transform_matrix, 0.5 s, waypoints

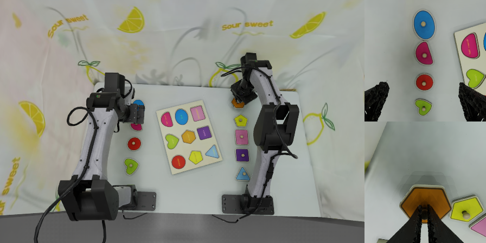R 437 -214 45, -1 -1 -100, -82 -57 1, 9. L 297 242 157, 24 -1 -97, -1 -100 1, 93. Camera -5 42 910, 36 -1 -93, 3 -100 2
right matrix: 0.570 -0.821 -0.006 0.437 -0.821 -0.570 -0.011 -0.214 0.006 0.011 -1.000 0.045; gripper: 0.009
left matrix: 0.970 -0.006 0.243 0.297 -0.004 -1.000 -0.008 0.242 0.244 0.007 -0.970 0.157; gripper: 0.093

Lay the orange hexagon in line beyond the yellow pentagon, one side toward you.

right matrix: 0.556 -0.831 -0.009 0.437 -0.831 -0.556 -0.001 -0.219 -0.004 0.008 -1.000 0.043; gripper: 0.000
left matrix: 0.966 -0.004 0.258 0.301 -0.003 -1.000 -0.004 0.243 0.258 0.003 -0.966 0.161; gripper: 0.094
